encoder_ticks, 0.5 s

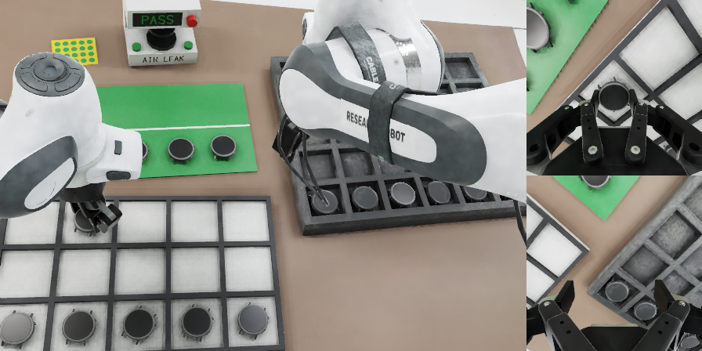R joints 10 1 12 -122 0 123 -23, 498 -195 138, 0 0 -100, 72 -69 0, 87. L joints -22 2 -16 -138 1 140 8, 411 134 34, 1 0 -100, -68 -73 -1, 45. Camera 3 -1 858, 51 -15 -85, -4 -99 15
2161,2055,2183,656,2050,3452,1786,87,1798,2067,1867,479,2059,3640,2137,45

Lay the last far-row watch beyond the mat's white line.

2161,2055,2183,656,2050,3452,1786,88,1799,2024,1868,494,2040,3580,2153,5
